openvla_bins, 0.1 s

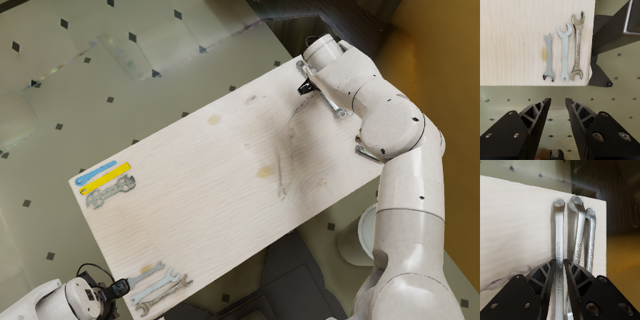R 238 -223 1079, 12 1 99, 82 -57 -9, 15. L -300 329 823, 0 33 95, 52 81 -28, 26. Camera 972, 0 -33 -95

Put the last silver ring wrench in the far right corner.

128 128 128 128 128 128 0 128 128 128 128 128 128 79
